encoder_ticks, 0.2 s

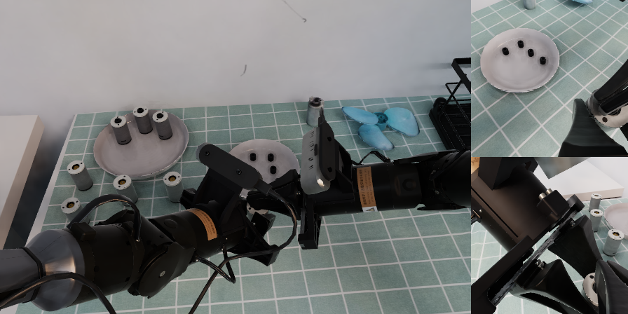R joints 25 112 -57 -76 -55 40, 331 23 139, 16 93 -33, 98 -17 0, 0. L joints -38 94 -45 3 -8 -2, 326 25 110, 59 -52 -62, -66 -75 0, 30. Camera 18 36 566, 67 3 -74, -1 -100 -5
2333,3322,1405,1179,1420,2506,0,1615,3114,1541,2077,1953,2030,30

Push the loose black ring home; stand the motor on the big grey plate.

2332,3347,1428,1176,1441,2492,0,1617,3096,1529,2085,1922,2021,14
